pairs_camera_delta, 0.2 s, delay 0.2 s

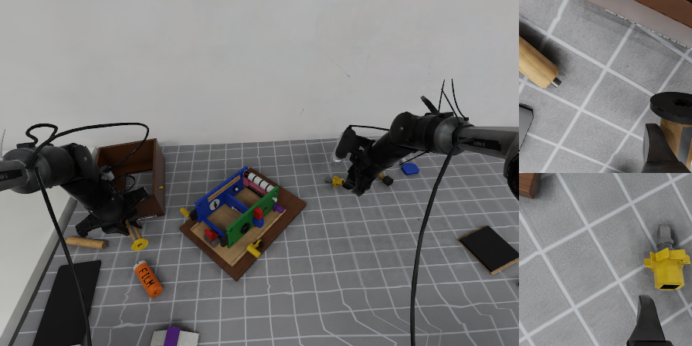R 222 13 706, -22 40 89, 45 -76 46, 37. L -278 117 630, 15 60 79, 82 -52 24, 19. Camera 597, -3 -66 -75

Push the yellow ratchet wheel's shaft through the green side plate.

R: position x=-1 y=-1 z=+3 rotation rx=+1.1 ry=+0.0 rz=-0.1 grip=+1 | L: position x=+9 y=-16 z=-10 rotation rx=+1.2 ry=+0.1 rz=-0.9 grip=-19
